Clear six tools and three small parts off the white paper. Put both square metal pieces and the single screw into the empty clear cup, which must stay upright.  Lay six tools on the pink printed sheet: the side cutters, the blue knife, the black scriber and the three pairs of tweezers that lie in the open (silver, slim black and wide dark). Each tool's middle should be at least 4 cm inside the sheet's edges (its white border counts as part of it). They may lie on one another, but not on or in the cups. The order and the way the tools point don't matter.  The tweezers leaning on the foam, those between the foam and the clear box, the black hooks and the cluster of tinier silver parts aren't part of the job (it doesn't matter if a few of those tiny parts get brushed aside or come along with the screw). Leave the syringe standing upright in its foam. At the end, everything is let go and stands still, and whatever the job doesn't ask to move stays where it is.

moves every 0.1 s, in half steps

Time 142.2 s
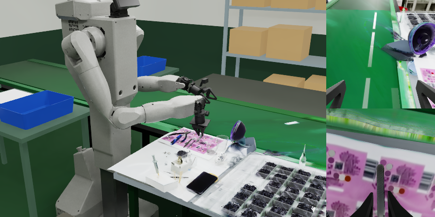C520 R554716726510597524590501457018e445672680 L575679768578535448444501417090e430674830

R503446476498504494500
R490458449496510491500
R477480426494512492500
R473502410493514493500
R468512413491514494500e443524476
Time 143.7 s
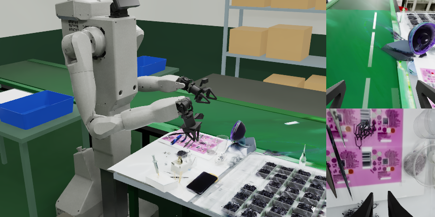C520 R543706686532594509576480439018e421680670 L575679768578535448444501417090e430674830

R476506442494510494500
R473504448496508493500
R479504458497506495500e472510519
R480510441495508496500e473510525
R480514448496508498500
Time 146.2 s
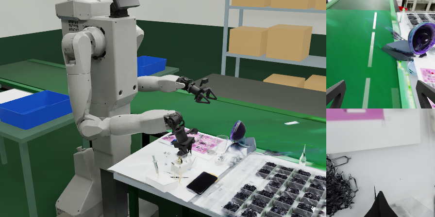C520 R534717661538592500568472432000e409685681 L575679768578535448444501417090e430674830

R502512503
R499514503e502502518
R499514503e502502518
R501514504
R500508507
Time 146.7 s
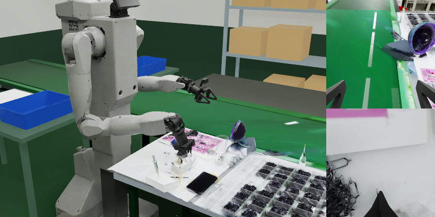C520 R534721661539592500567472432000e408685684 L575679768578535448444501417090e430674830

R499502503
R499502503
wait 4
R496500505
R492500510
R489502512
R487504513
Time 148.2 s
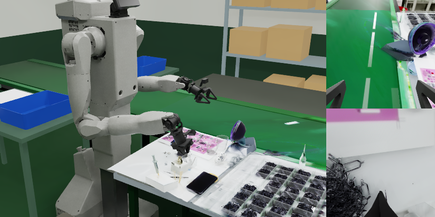C520 R533721664540592499567470432000e406686686 L575679768578535448444501417090e430674830

R497506502
R500500500
hold
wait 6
R500488500
R502474499
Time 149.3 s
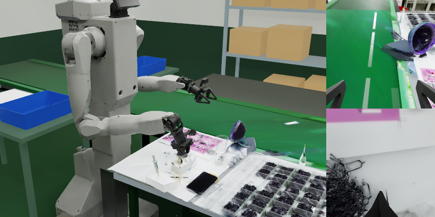C520 R532721665538592500568472432000e406686686 L575679768578535448444501417090e430674830

R497474485497502495500
R493482471493502490500
R492488462491504489500
R488496472494504494500
R491498479497502495500
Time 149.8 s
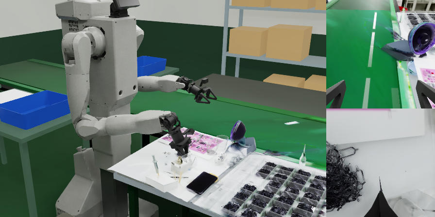C520 R530718661542591497566467432000e403686685 L575679768578535448444501417090e430674830

R496496479497502495500
R496496476494502494500
R496496476494504494500
R496496476496502493500
R496496479496502493500
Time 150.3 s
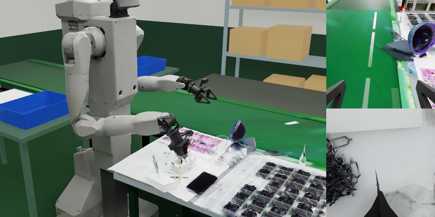C520 R530719658544590494564464432000e401686685 L575679768578535448444501417090e430674830

R497496485
R499494491
R503494493
R503492493
R503492493
R501494494
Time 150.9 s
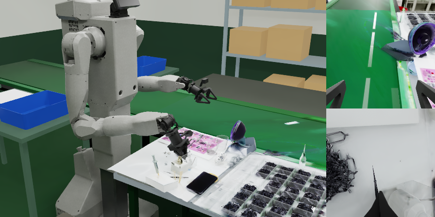C520 R529718656545589493563462432000e400686685 L575679768578535448444501417090e430674830

R501498494
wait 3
R500502500
R500506500
R500508500
R501508502
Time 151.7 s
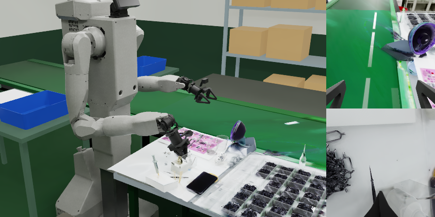C520 R530718655546588492563461432000e400686685 L575679768578535448444501417090e430674830

R501510502
R501510502
R501510502
R501508502
R501506502
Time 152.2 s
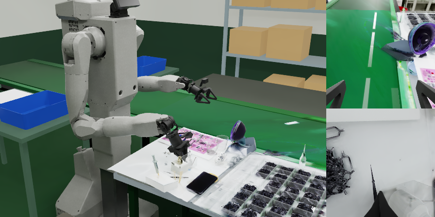C520 R529720655546588492563461433000e400687685 L575679768578535448444501417090e430674830

hold
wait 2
R495500496
R489504491
R487506487
R482508488
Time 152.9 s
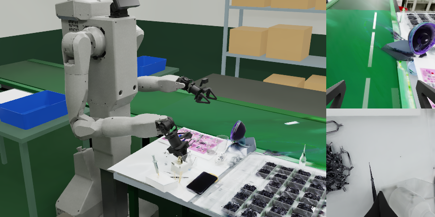C520 R529721654547588492562461432000e399687685 L575679768578535448444501417090e430674830

R481508493
R478506500
R485506503
R487508506
R488512508
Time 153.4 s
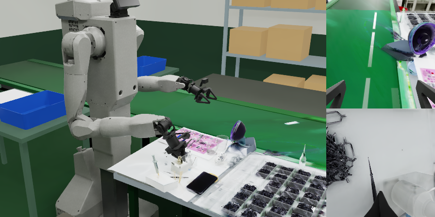C520 R526721653548587491562459432000e396687685 L575679768578535448444501417090e430674830

R488512508
R483510511
R480510513
R482514512
R487514509
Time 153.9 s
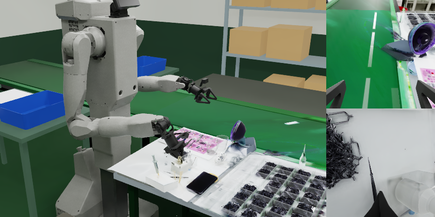C520 R525721654549587491561459433000e394687686 L575679768578535448444501417090e430674830

R488514508
R488514508
R488514508
R500500500500500500500
R500500500
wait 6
R493502500
R488502496
R488500496
R489504498
R487508499
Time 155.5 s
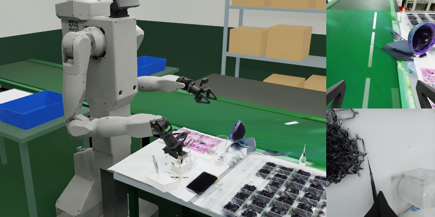C520 R524721654549587491561458433000e393687686 L575679768578535448444501417090e430674830

R489506498
R492506498
R493504497
R493504497
R493504497
R500500500
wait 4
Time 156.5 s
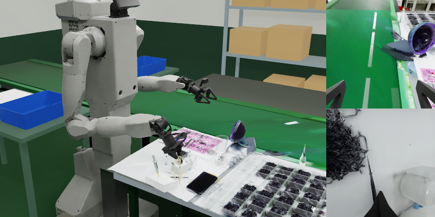C520 R523721654549587491561458433000e392687687 L575679768578535448444501417090e430674830

hold
hold
hold
R506486498
R512472497
R511466495504496502500
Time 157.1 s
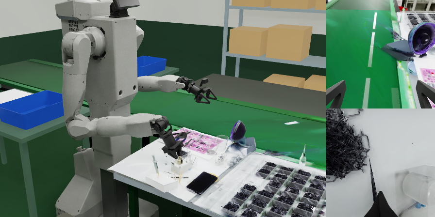C520 R522721655546588492562461432000e393687686 L575679768578535448444501417090e430674830

R512462497506492506500
R513458494511490512500
R518450488512488514500
R519448492512488514500
R516450494512488514500
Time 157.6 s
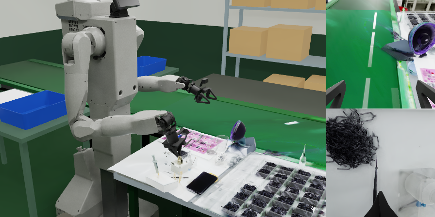C520 R520716656531595508573482434000e400686677 L575679768578535448444501417090e430674830

R514472500508490509500e530486444
R515488497503492505500e518486447
R509500492502494506500
R511500488
R513500494
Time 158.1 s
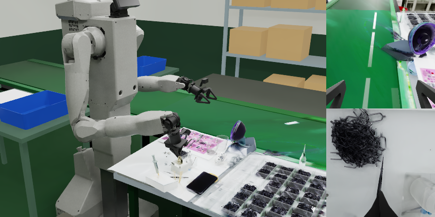C520 R520716657519597517578496437000e405683668 L575679768578535448444501417090e430674830

R513496498497500492500e493492471
R513490498497500492500e494492470
R508488490495498496500
R514482478494500494500
R517482489496500493500
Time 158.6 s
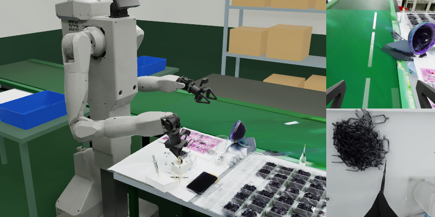C520 R520717658519597518578496437000e404682665 L575679768578535448444501417090e430674830

R516484494496500493500
R511490498
R506492498
R503494498
R502496499
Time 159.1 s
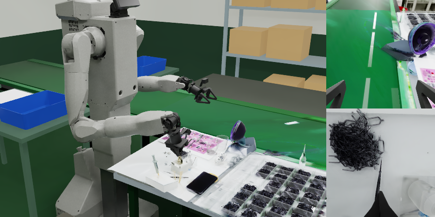C520 R521716657521596517578494438000e404682664 L575679768578535448444501417090e430674830

hold
hold
R497506499503506501524
R494512499505512504524
R494510499505512504518
R493512504506512506500
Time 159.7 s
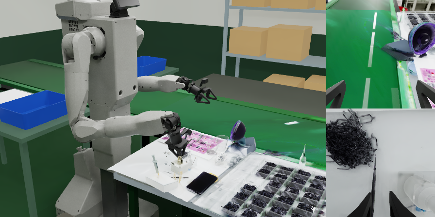C520 R522716656522596516574494433022e405682665 L575679768578535448444501417090e430674830

R490518507507514507500e497500495
R491516504504510507500e496498493
R492514503
R494514499
R496516501
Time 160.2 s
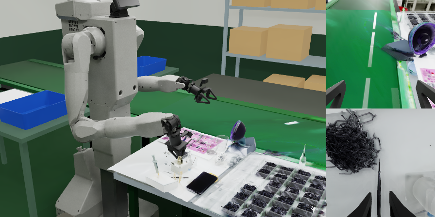C520 R521719657520596517570499429022e404682665 L575679768578535448444501417090e430674830

R497516502
R496516501
R496516501
R495514503
R496508505
